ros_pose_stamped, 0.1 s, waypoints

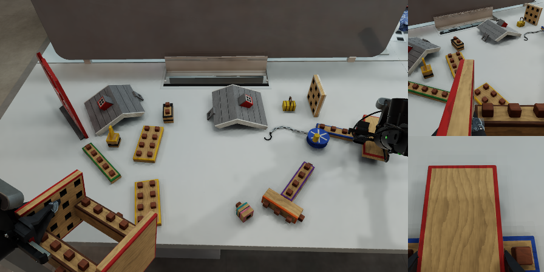R 551 -454 32, 65 -22 -73, -32 -95 0, 63. L 245 297 221, 84 -45 -31, -48 -88 -1, 16. Camera -1 -1 701, 64 4 -77, 2 -100 -3
right_pose: {position: {x: 0.5508, y: -0.4538, z: 0.0324}, orientation: {x: 0.917, y: -0.152, z: 0.365, w: 0.059}}
right_gripper: {position: 0.0633}
left_pose: {position: {x: 0.2454, y: 0.2973, z: 0.2206}, orientation: {x: 0.783, y: -0.200, z: 0.572, w: 0.143}}
left_gripper: {position: 0.0155}

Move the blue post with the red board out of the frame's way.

right_pose: {position: {x: 0.5544, y: -0.4537, z: 0.0373}, orientation: {x: 0.914, y: -0.150, z: 0.373, w: 0.058}}
right_gripper: {position: 0.0221}
left_pose: {position: {x: 0.2463, y: 0.2973, z: 0.2209}, orientation: {x: 0.784, y: -0.197, z: 0.571, w: 0.142}}
left_gripper: {position: 0.0000}
